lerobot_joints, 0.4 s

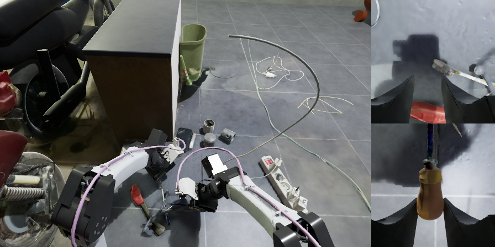R joints 24 85 52 -45 -27 -63, 226 -73 73, -2 49 -87, 100 1 -2, 31. L joints -19 104 70 -35 7 29, 356 105 59, 29 -23 -93, -75 -66 -7, 34. Camera -44 -3 821, 68 0 -74, 3 -100 3
{"right_j1.pos": 24.3, "right_j2.pos": 85.2, "right_j3.pos": 52.1, "right_j4.pos": -44.7, "right_j5.pos": -26.9, "right_j6.pos": -62.7, "right_grip.pos": 36, "left_j1.pos": -19.1, "left_j2.pos": 104.1, "left_j3.pos": 69.5, "left_j4.pos": -34.9, "left_j5.pos": 6.8, "left_j6.pos": 29.3, "left_grip.pos": 39}

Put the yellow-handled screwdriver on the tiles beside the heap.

{"right_j1.pos": 19.8, "right_j2.pos": 77.4, "right_j3.pos": 44.9, "right_j4.pos": -41.4, "right_j5.pos": -22.2, "right_j6.pos": -50.4, "right_grip.pos": 0, "left_j1.pos": -25.5, "left_j2.pos": 88.6, "left_j3.pos": 54.7, "left_j4.pos": -32.5, "left_j5.pos": -3.4, "left_j6.pos": 14.1, "left_grip.pos": 39}
